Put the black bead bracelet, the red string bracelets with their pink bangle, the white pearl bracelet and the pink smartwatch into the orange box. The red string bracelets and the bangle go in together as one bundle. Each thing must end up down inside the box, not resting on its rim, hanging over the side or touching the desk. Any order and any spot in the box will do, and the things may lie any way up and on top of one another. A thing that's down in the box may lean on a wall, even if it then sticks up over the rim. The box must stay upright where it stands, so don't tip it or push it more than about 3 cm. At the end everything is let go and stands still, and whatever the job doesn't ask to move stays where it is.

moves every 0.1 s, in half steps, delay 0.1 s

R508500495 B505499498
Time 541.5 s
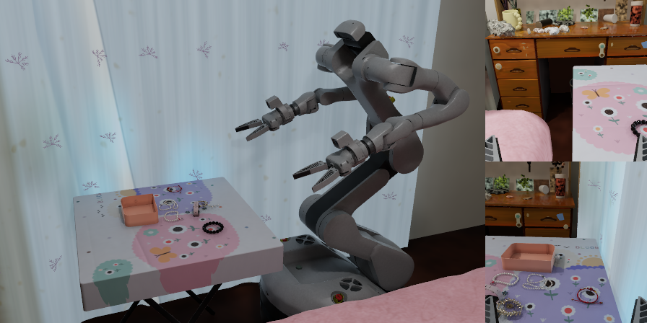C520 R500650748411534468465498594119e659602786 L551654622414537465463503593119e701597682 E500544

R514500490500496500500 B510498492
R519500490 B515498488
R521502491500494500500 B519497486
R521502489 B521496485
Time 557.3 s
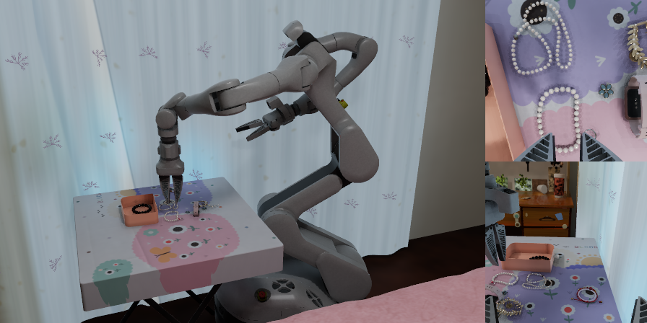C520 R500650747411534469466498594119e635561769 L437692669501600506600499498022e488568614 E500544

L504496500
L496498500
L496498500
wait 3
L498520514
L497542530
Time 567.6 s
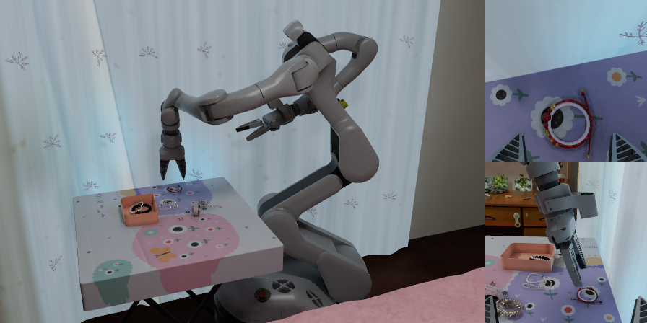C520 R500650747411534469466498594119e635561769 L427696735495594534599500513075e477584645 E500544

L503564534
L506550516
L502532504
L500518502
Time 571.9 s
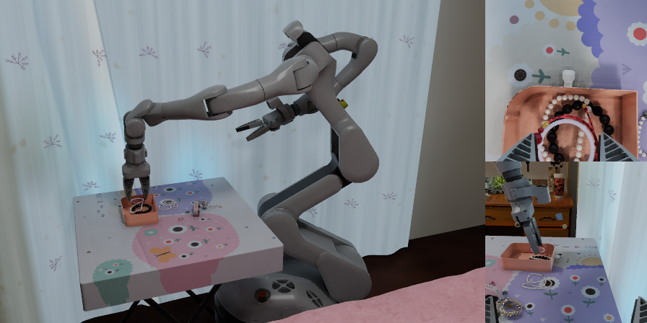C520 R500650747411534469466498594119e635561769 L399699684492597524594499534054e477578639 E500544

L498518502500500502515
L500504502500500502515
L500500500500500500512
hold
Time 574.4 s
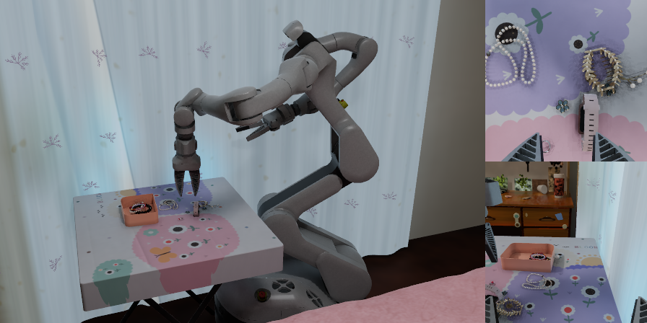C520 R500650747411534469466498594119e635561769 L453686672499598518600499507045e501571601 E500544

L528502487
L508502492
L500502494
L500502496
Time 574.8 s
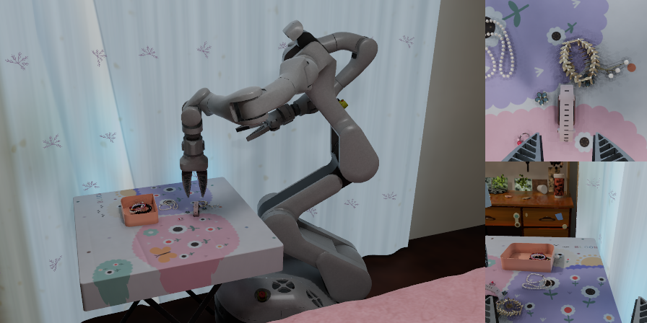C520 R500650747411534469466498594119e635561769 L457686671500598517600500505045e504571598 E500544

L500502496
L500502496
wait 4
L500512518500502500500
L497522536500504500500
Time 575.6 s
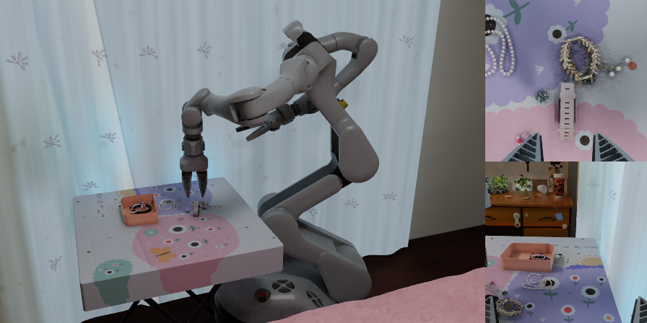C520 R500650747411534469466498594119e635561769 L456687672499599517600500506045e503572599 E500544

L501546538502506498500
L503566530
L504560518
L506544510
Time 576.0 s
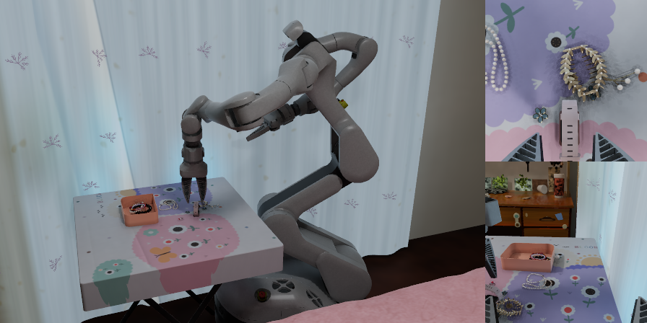C520 R500650747411534469466498594119e635561769 L456697677500598517600500504045e499577603 E500544

L502522506500502500464
L502508504500502500464
L500502504500500500482
hold
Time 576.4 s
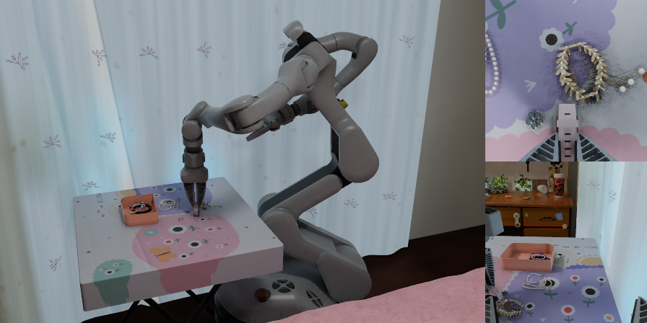C520 R500650747411534469466498594119e635561769 L456700677500599517600500503012e499579604 E500544

hold
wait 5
L500482502
L500464502
L498436500
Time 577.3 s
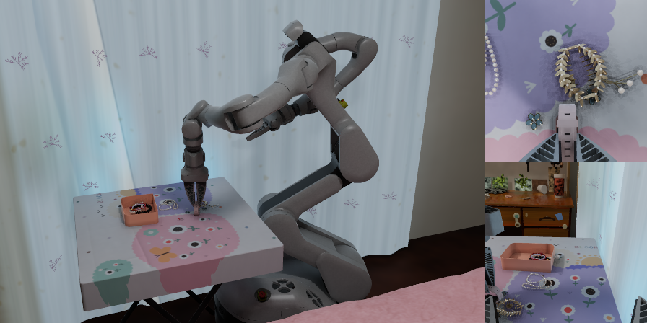C520 R500650747411534469466498594119e635561769 L457697678500599517600499503012e499577603 E500544

L496416500
L476416495500496502500
L458426489500492502500
L454456489500490500500
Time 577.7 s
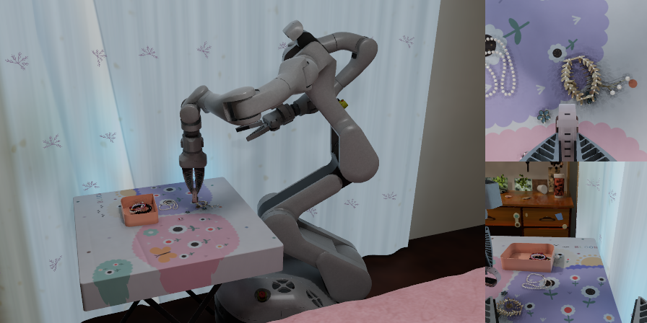C520 R500650747411534469466498594119e635561769 L453682677500599517600499505012e499571603 E500544

L456480491500488500500
L476494497500494500500
L494498500
hold
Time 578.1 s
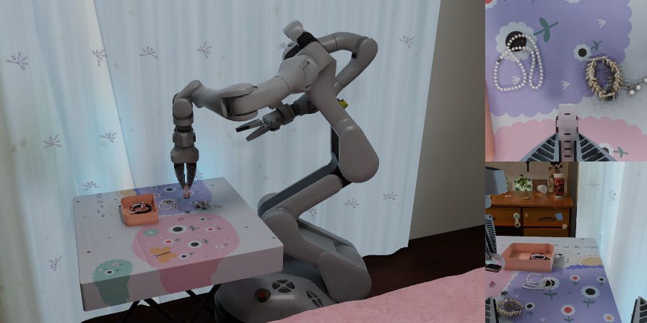C520 R500650747411534469466498594119e635561769 L448680676499599517599500510012e498569604 E500544

hold
L476498495500494500500
L452500491500488500500
L416500484500480500500
L392500479502474500500
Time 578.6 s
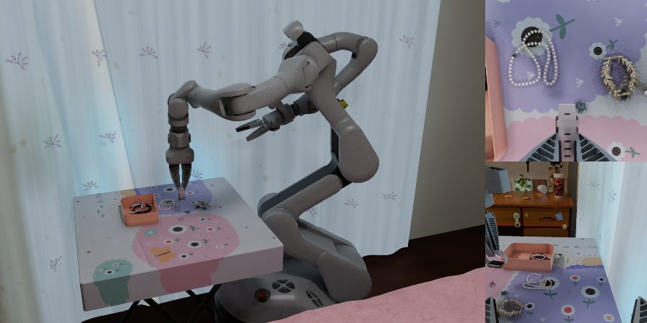C520 R500650747411534469466498594119e635561769 L439680673497599516598500519012e495569607 E500544

L377498477502470500500
L375500477500470500500
L374500481500470500500
L376500483502470500500
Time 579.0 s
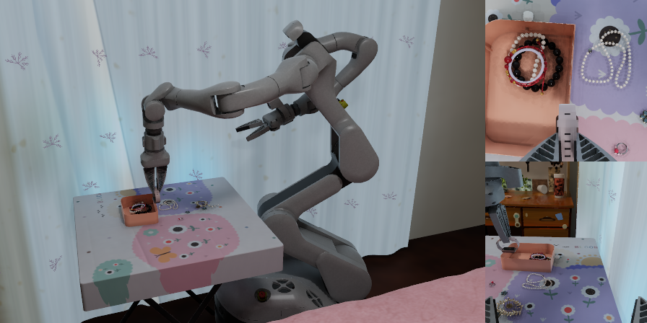C520 R500650747411534469466498594119e635561769 L414681666494599515592499540012e487570617 E500544

L412528490502480502500
L446556499500490502500
L480578502
L496580506
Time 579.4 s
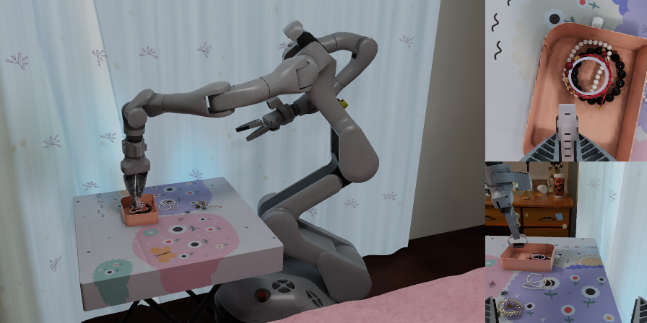C520 R500650747411534469466498594119e635561769 L400690664491599515587500550012e480574629 E500544

L502562504
L502542504
L500518504500500500522
L500504502500500500522
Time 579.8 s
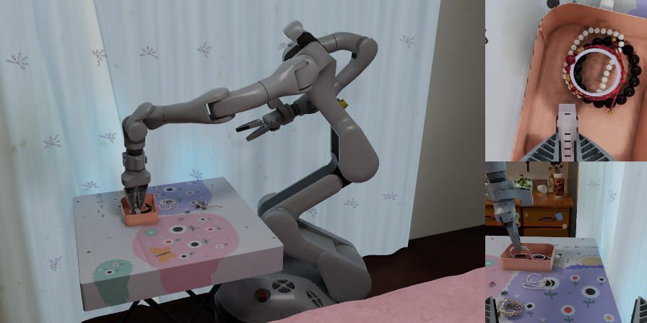C520 R500650747411534469466498594119e635561769 L401699665492599515587499549019e480579632 E500544

L498498502500500500513
hold
hold
hold
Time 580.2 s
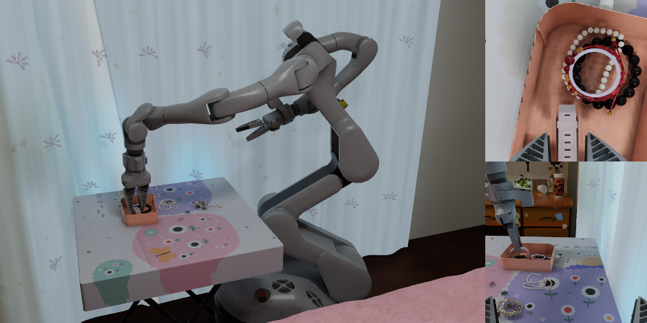C520 R500650747411534469466498594119e635561769 L401699665492599515587499550031e480578632 E500544

hold
L498470500
L498442500
L504406484500500502530
L513382470500500502530
L515402460500498500516
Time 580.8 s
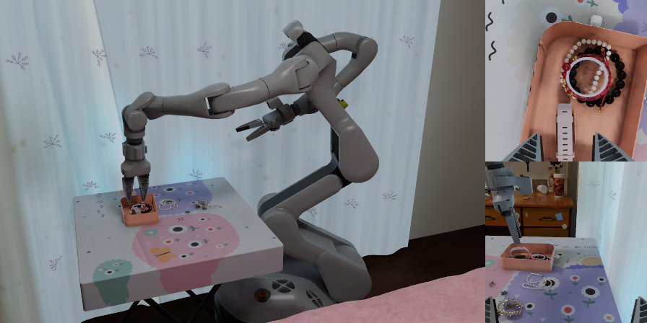C520 R500650747411534469466498594119e635561769 L402682664492598515587500548057e481572627 E500544

L515434458
L511470474
L504490490
L504500498
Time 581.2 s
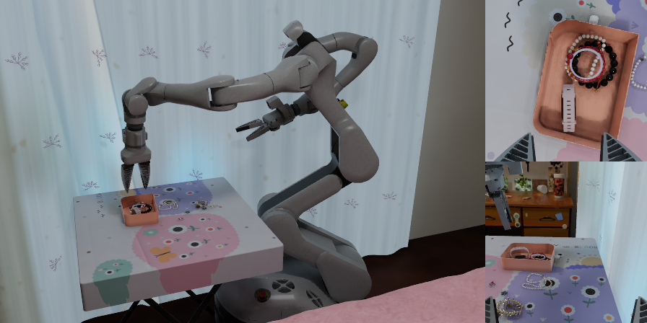C520 R500650747411534469466498594119e635561769 L404674659491598515587500549059e484566620 E500544

L504502500
L504502500
L504502500
hold
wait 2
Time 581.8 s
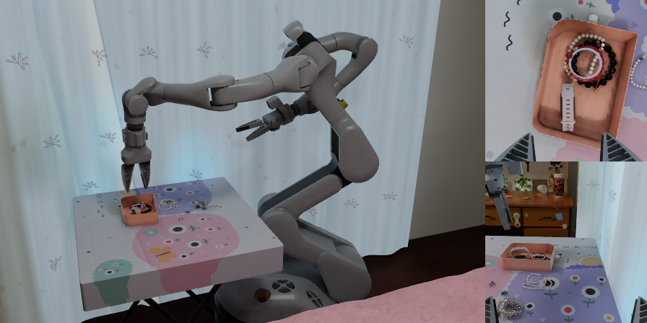C520 R500650747411534469466498594119e635561769 L404674659492599515587500549059e484566620 E500544

hold
hold
hold
hold
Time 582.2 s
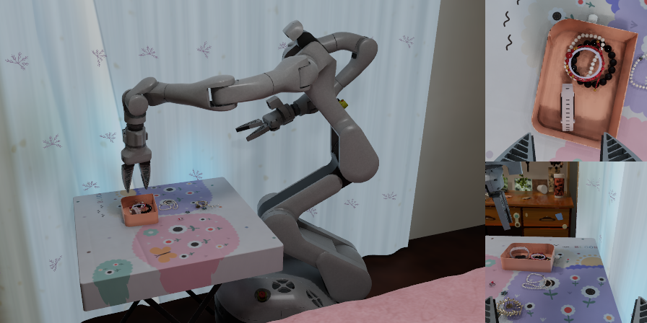C520 R500650747411534469466498594119e635561769 L404674659492599515587500549059e484566620 E500544

hold
hold
hold
hold
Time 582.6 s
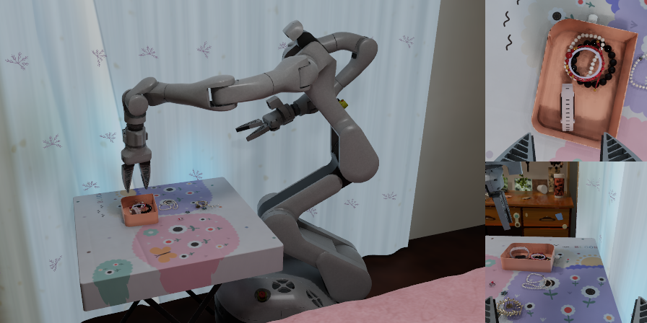C520 R500650747411534469466498594119e635561769 L404674659492599515587500549059e484566620 E500544

hold
hold
hold
hold
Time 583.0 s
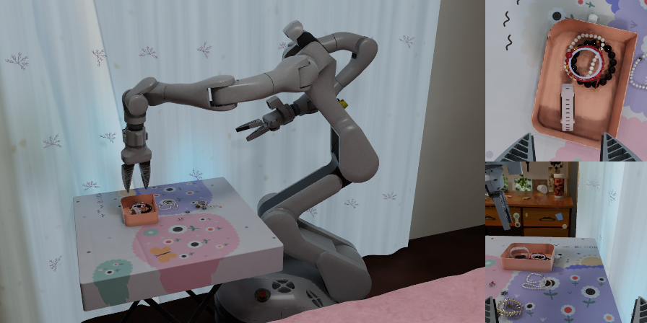C520 R500650747411534469466498594119e635561769 L404674659492599515587500549059e484566620 E500544

done
